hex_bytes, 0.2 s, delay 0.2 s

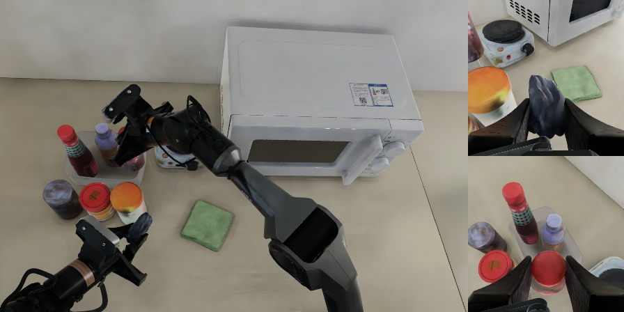R -158 656 402, -59 73 35, 53 2 85, 33. L -128 741 216, 52 50 69, 80 -1 -59, 29. Camera 881, 9 87 48, 100 -10 0

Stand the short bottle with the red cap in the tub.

80E7EB84C7F67F0809FFF800800800800800800FFF
